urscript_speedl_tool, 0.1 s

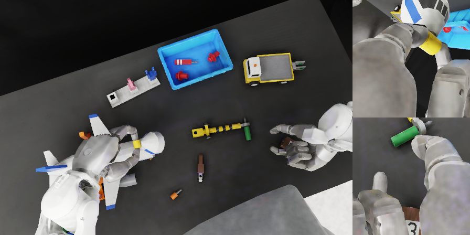R 270 924 125, -87 44 20, -15 -64 76, 45, tips -47 -72 198, -42 -125 197, -19 -80 96, 0 -82 92, 20 -87 81. L -96 815 100, 61 77 19, -29 0 96, 15, tips -39 89 192, -39 113 195, -17 78 100, 1 80 93, 21 83 84. Camera 998, 0 98 20, 100 0 0

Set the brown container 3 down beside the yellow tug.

speedl(in_tool([-0.060, -0.028, -0.044, -0.16, -0.51, 1.01]), a=5) # right
rq_move(128) # right
set_thumb([0.000, 0.000, 0.000]) # right
set_index([0.000, 0.000, 0.000]) # right
set_middle([0.000, 0.000, 0.000]) # right
set_ring([0.000, 0.000, 0.000]) # right
set_little([0.000, 0.000, 0.000]) # right
speedl(in_tool([0.000, 0.000, 0.000, 0.00, 0.00, 0.00]), a=5) # left
rq_move(229) # left
set_thumb([0.000, 0.000, 0.000]) # left
set_index([0.000, 0.000, 0.000]) # left
set_middle([0.000, 0.000, 0.000]) # left
set_ring([0.000, 0.000, 0.000]) # left
set_little([0.000, 0.000, 0.000]) # left
